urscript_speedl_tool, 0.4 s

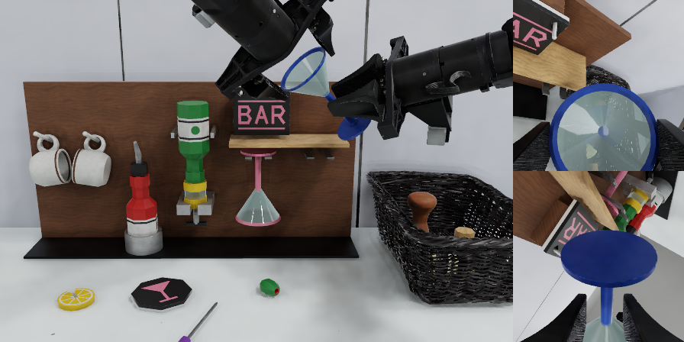R 107 99 670, -83 31 47, -25 55 -80, 27. L 56 58 655, 50 50 71, 72 -69 -3, 71. Camera 355, 0 28 96, 100 0 0

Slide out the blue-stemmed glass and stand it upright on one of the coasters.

speedl(in_tool([0.017, -0.001, -0.122, 0.02, 0.01, 0.09]), a=5) # right
rq_move(185) # right
speedl(in_tool([-0.023, 0.002, 0.003, 0.01, -0.04, 0.11]), a=5) # left
rq_move(105) # left
